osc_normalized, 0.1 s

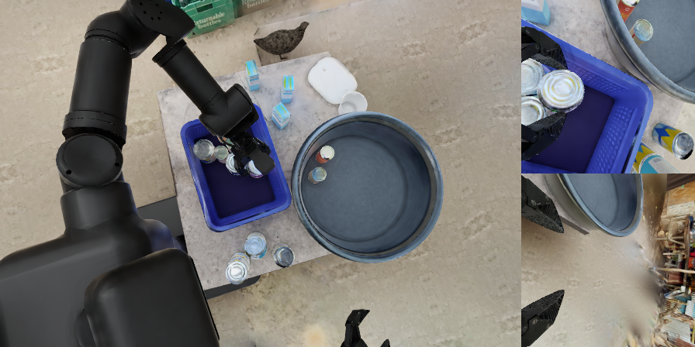R 482 -348 205, 78 19 -59, 25 -97 1, 95. L 278 226 101, 15 -30 -94, -91 -42 -1, 72. Camera 239 81 1113, 4 11 -99, 95 -30 1

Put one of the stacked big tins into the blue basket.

[0.000, 0.000, 0.000, 0.000, 0.000, 0.000, -1.00, 0.000, 0.002, -0.017, 0.000, 0.000, 0.000, 0.36]
